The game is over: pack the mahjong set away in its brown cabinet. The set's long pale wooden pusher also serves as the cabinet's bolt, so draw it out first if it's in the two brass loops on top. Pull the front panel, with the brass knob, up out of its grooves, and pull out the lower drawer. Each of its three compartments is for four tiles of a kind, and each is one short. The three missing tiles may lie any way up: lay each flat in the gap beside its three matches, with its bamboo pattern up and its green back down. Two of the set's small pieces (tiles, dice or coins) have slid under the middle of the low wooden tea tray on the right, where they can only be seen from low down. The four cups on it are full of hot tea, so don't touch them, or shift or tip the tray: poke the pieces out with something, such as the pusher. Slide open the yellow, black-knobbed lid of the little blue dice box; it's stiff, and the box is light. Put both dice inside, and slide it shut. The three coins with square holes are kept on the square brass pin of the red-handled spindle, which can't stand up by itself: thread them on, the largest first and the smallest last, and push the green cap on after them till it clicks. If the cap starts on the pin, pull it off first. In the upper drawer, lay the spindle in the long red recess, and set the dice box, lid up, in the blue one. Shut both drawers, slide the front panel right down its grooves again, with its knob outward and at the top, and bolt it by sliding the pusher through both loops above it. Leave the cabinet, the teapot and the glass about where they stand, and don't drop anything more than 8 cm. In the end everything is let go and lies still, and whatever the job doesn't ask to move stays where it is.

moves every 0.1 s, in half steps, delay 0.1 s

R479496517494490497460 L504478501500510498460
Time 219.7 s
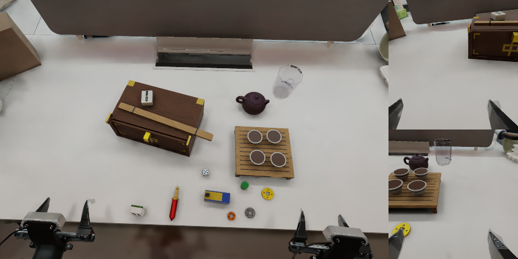C564 R584659269511526596599496489088 L426658277501525597599511496088

R458492536489480494460 L510456500500518498460
R444476548491472491461 L518438499503526496464
R441466553493468491479 L520440499502528498483
R462474535497478493491 L516466499500520498493
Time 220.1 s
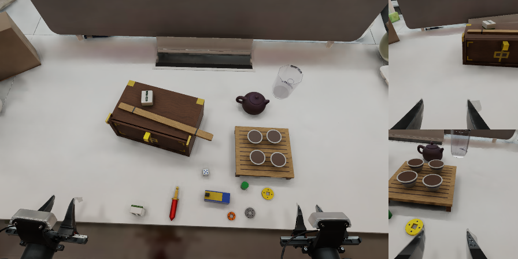C564 R576660275499537593600492504040 L427650277510525596599509487041

R462480533495478493500 L518472499502520498500
R451484541489474490500 L516468499500522498500
R456484534493476493500 L514468498502518498500
R456482536495476493500 L525470496502520498500
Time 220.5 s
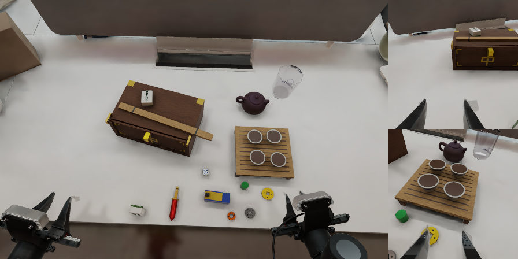C564 R568658281487544589597488520035 L429644277522525594597507476037

R449484543489472492500 L533468497502522498500
R459486532491478494500 L527474498502516498500
R457488530491476494500 L527500498502516498500
R448492536485472492500 L531522497500520498500
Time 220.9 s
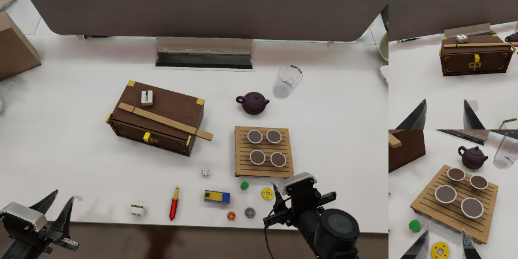C564 R560655288476550583592486535035 L433640277531524592594506466037

R457490530489476492500 L527518498500516498500
R457492528489476492500 L518518499502518498500
R448494534483472491500 L512524500504520499500
R457492528489476494500 L511520498504518499500
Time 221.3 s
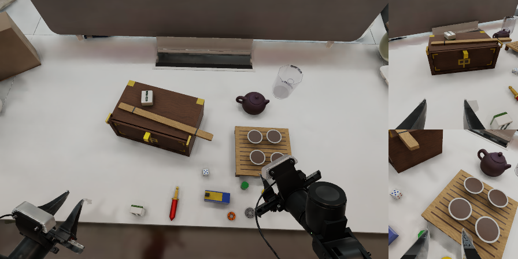C564 R551654295466558574585485551035 L437645277541524588590504457037

R457494526489476494500 L512520498504520499500
R448494534483472491500 L512530498504522499500
R457492526487476494500 L511526496504518499500
R458494522487474492500 L511524498506518499500
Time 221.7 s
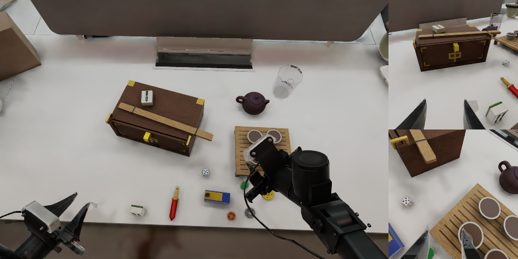C564 R542652302458566562575487565035 L438652276551523583585501448037

R449494530483470491500 L511534498506522499500
R458494522489476494500 L509528497506518501500
R458496520487476494500 L509524497508520501500
R449492530483472491500 L509534497508522499500
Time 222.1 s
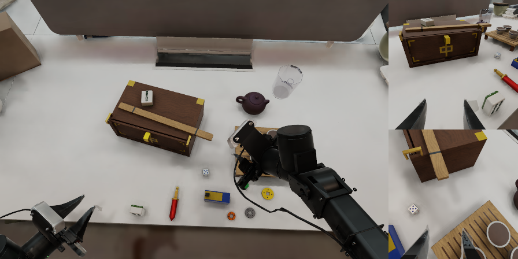C564 R535651309453572550564489576035 L439659276559522577579500439037

R458494522487476494500 L509526495506518499500
R464498511485476494500 L509518497510518502500
R465494515485476494500 L509524497508518499500
R463494514487478494500 L507524497508518499500
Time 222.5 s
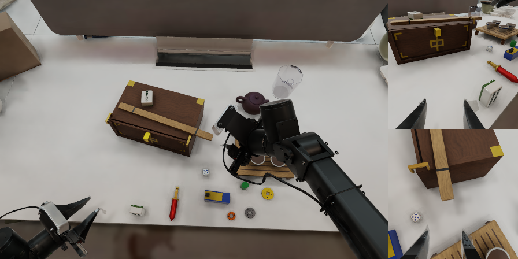C564 R527650315450578537551493585035 L441666276567521571573498432037

R475498502488484496500 L505510497510514502500
R480498501490486498500 L507508497506512501500
R481496503492488499500 L507512497504512499500
R481496503494490499500 L507512495504512499500
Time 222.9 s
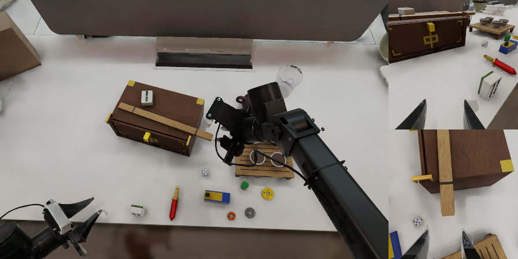C564 R522649319449582528543496590035 L441670276572520567568499427037

R484496499494490499500 L507508495504510499500
R486496500494492499500 L507508495505510497500
R486496500494492499500 L507508495503510496500
R484496499494492499500 L505506495505510497500
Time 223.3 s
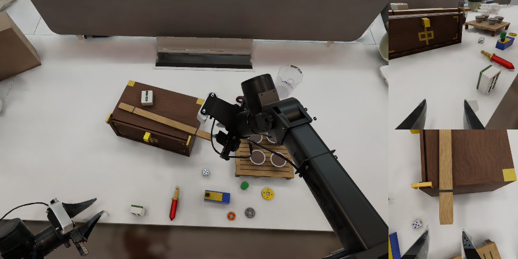C564 R520649321449583524539497592035 L441673276575519564565499424037

R486496498494492501500 L507506493503508496500
R491496494494494501500 L507500493501506496500
R495496491 L505494495
R497498491 L505496493
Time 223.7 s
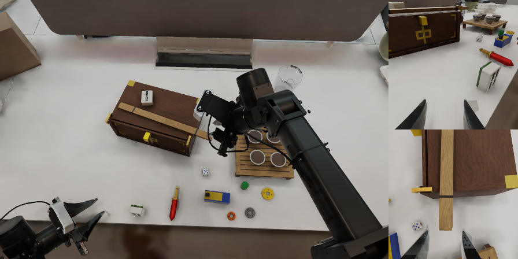C564 R518649322449584520536499593035 L441674276576519562563500422037

R497498493 L505496493
R497496493 L505496493
R497496493 L505498495
R497498495 L503498496
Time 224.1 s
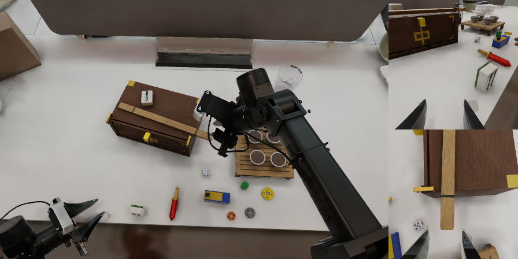C564 R518649321449584519535500594035 L442674276577518561562500422037

hold
hold
hold
hold
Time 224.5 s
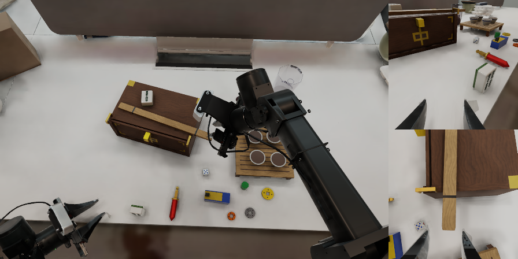C564 R518648321449584519535500594035 L442674275578518561562499421037

R489526504 L506482511502492500500
R478554509 L513464520502486500500
R478552509502502500500 L506464525502484502500
R486534510 L504462529498480500500
R492520513 L509458532496478499500
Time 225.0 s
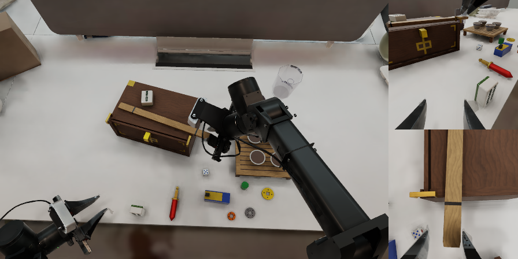C564 R514656321448584517534501594035 L445668277574517565566501425037

R496516510 L514452539498474500500
R499516506 L516460543494472497500
R501510506 L517468549494470497500
R503506507 L518474553494468497500
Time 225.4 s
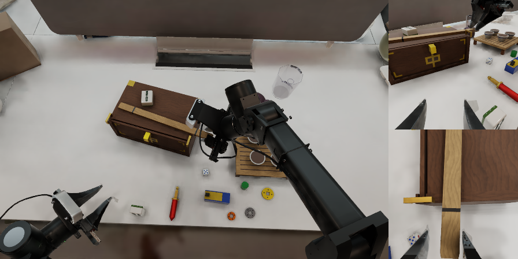C564 R513658322448583519534500594035 L450659283566517573574502432037

R503504505 L520482556496468497500
R503504505 L519486560498468498500
R503504505500504498466 L521488562500470498500
R504504503500502498466 L521486562504470499500
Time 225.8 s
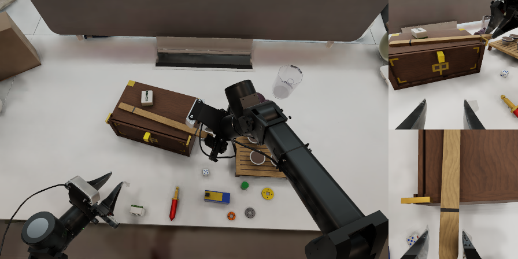C564 R513659322448583519535500594027 L456657292555520581583500444037

R502504500498502500481 L521486558504470499500
R502502500500500500482 L521486558507470497500
R502502500500500500482 L521486558505472497500
L518486553505476497500
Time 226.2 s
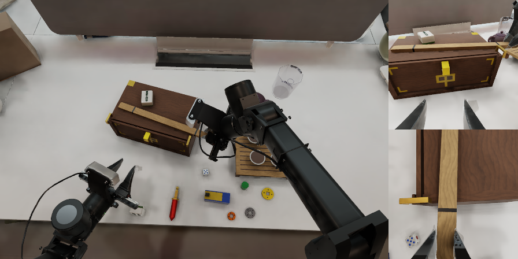C564 R513659322448583520535500594020 L462657302543520588590501456037

L510486538505482497500
R502488500 L506490527505484497500
R500476500 L504488525505486497500
R500470498 L503488523505488497500
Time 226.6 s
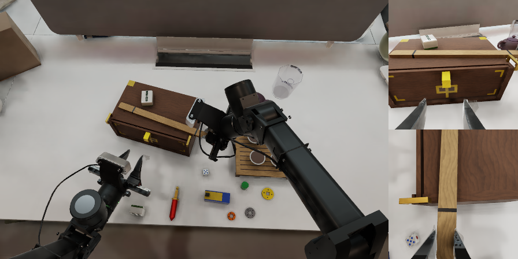C564 R513658322449584519535500594020 L466657308536520591593501463037

R498472498 L501488518505488497500
R498476498 L501488516505490497500
R498476500 L499488516505490497500
R498476502 L500488514505490497500
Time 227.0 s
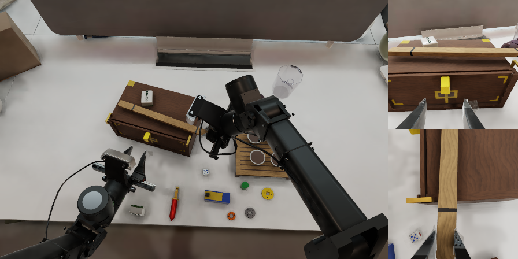C564 R513655322449584519535500594020 L468657311533519592594501466037

R498478500 L500490514502490498500
R498480498 L500488514502490498500
R498486500 L496492510502492498500
R498490500 L493496505502494498500
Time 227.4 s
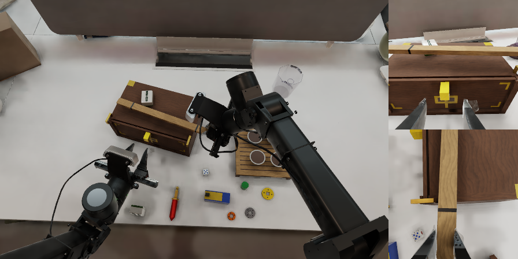C564 R513652322449584519535500594020 L469656312531519593595501468037

R498492500 L493494505503494496500
R498492500 L495492505503494496500
R498492500 L495492505505494497500
R498492502 L495492503
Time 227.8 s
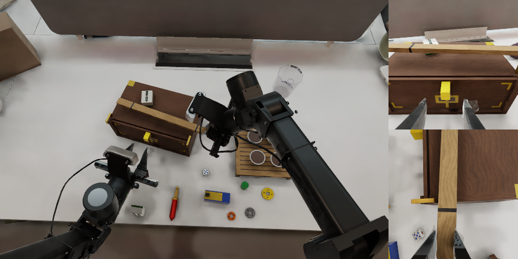C564 R513652322449584519535500594020 L468657313530519594595501470037

R498492500 L498494502
R496496499
R496498499
hold
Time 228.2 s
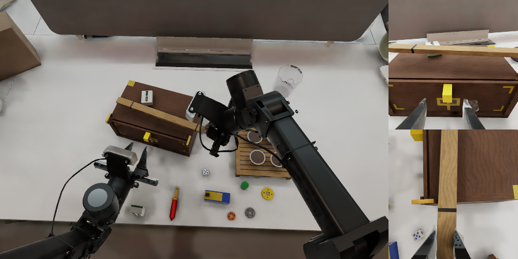C564 R513651322449584520535500594020 L468656313528517594596500471037

hold
hold
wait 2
R500486474498502500490 L504512513498502500492
R498472447 L508522526500502500492
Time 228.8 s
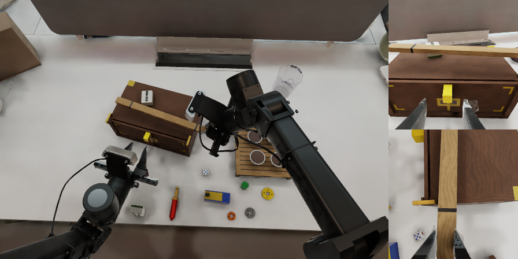C564 R513651321449584519535501594020 L468656313528517594596500471035

R496456433 L511522532
R506454434504504501490 L511518532
R520466438504506499490 L511518532
R525474441502506498490 L511520532
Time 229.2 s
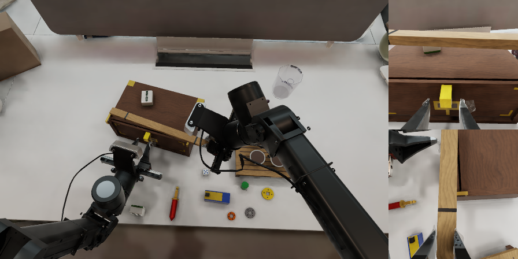C564 R513644308448583518535502594020 L470662319528518594596500471029

R542486454502506498490 L510510526
R557498462504506499490 L509500520
R566504468504506499490 L508498515
R567506472 L504500511
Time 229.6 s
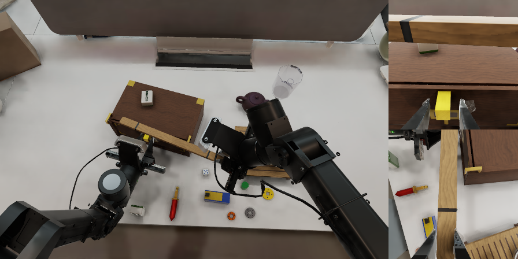C564 R522642298449584520539502592020 L471664324528517594596500471029

R565508474 L503502509
R567512474502500500490 L503500509
R541506484 L503500505
R541506482
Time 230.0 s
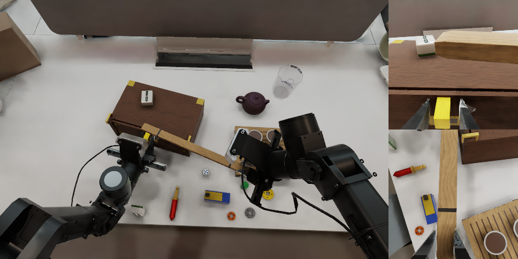C564 R535644294450584522541501591020 L472664325528517594596500471029

R552510476502500500490
R569514472
R542508480
R540508478 L500502500500502502471
